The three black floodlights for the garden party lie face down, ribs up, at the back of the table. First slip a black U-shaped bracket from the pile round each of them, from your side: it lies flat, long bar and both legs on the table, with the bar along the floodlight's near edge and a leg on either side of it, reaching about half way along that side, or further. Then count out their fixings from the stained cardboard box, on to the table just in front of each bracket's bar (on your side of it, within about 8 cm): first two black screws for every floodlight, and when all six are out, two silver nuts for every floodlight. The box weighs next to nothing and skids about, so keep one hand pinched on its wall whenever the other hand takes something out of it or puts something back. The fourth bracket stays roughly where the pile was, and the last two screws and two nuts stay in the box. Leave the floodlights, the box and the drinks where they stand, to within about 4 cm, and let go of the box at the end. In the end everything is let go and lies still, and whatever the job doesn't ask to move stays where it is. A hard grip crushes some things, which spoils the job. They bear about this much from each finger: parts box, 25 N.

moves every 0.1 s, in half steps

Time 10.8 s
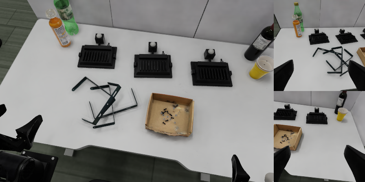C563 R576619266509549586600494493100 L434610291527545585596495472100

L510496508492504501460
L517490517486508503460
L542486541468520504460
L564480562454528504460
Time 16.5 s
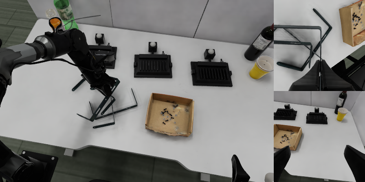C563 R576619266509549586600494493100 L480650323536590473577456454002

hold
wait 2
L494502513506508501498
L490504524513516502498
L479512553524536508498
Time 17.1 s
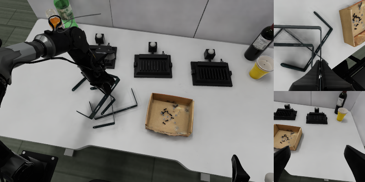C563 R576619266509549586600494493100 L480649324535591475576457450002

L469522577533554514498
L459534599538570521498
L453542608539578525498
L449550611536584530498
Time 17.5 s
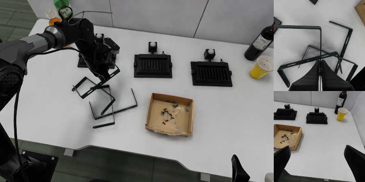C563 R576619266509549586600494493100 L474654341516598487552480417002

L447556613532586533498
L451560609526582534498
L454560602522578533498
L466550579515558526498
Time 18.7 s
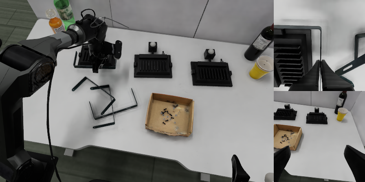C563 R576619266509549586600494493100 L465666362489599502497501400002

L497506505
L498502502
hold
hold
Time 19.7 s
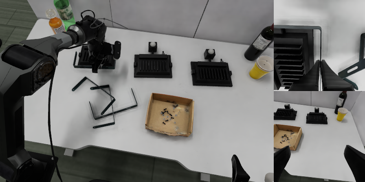C563 R576619266509549586600494493100 L464669363489599502497501400002

L499528506498498500498
L501526504
L500522502
L500514502
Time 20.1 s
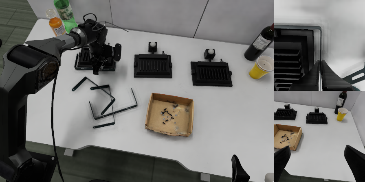C563 R576619266509549586600494493100 L464673364489599501497500400002

L500508502
L502504500
hold
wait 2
L500502498500500498514
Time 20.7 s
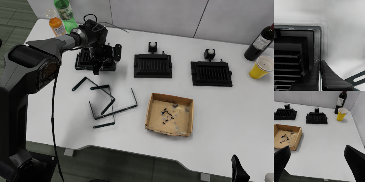C563 R576619266509549586600494493100 L464674364489599501497501400004

L500502500500500498508
hold
hold
hold
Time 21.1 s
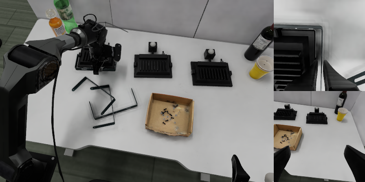C563 R576619266509549586600494493100 L464674365489599502497501400010

hold
hold
L501492496
L501484496
L498462490500496500500
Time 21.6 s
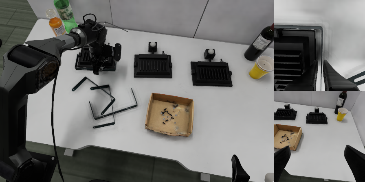C563 R576619266509549586600494493100 L464673365490599502497502400010

L499438486500492500500
L499432474502468498510
L500436465504446497510
L501456461507418495505
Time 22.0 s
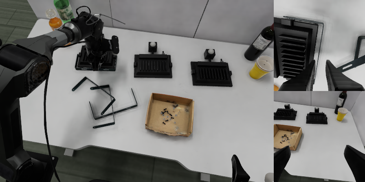C563 R576619266509549586600494493100 L464664363491600503511504401019

L504472457509404492500
L508484456508394490500
L511486459510392490500
L514488465512392488500
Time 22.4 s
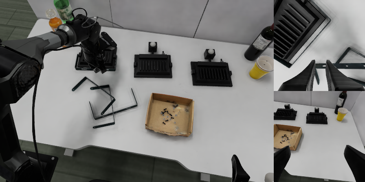C563 R576619266509549586600494493100 L463660356492600502562507422019

L514488465512392488500
L514490465512392488500
L512490465510392486500
L512492465510390486500
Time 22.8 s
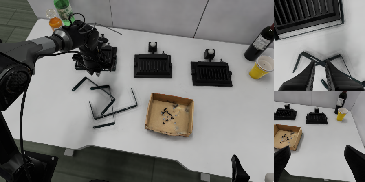C563 R576619266509549586600494493100 L464659349495600505598506480019

L512494467510390486500
L512498467508390486500
L512498465507392484500
L512500465505396485500
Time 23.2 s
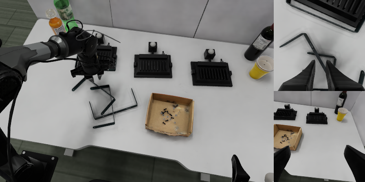C563 R576619266509549586600494493100 L464659344497600507591500541019

L512502467505400485500
L512500475504420487500
L509500482504440491500
L508498490503468493500
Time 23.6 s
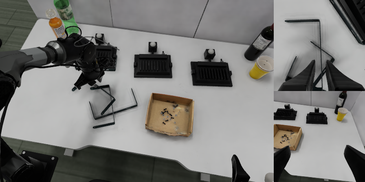C563 R576619266509549586600494493100 L465660340499600508566494575019

L507498495502486498500
L506496497
L506496497
L504496499
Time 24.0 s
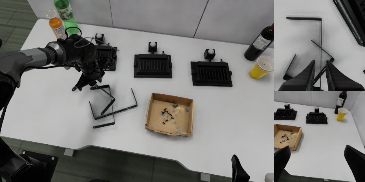C563 R576619266509549586600494493100 L465660340499600508563494578019

L504496499
L502496500
L502496500
hold
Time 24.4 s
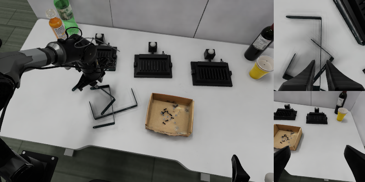C563 R576619266509549586600494493100 L466660339500600509563493578019

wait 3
L500506502
L500514502502502500500
L500530502
L500546500
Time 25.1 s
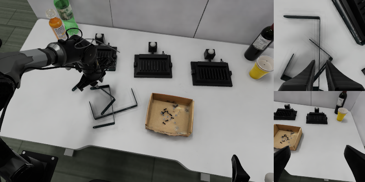C563 R576619266509549586600494493100 L466660340501599510563492578019

L498554498500502500500
L496554499
L496542501
L496530501
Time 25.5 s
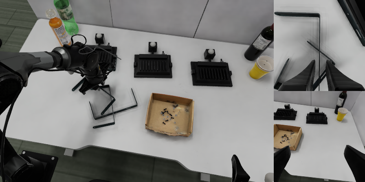C563 R576619266509549586600494493100 L467667340501599511563491577019

L494520499498502502481
L493516497498502502481
L491514497498500502494
L493514497
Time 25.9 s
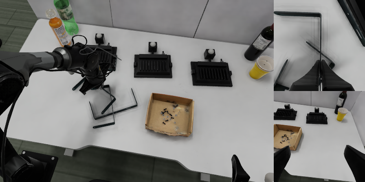C563 R576619266509549586600494493100 L467668340502599511563491577002

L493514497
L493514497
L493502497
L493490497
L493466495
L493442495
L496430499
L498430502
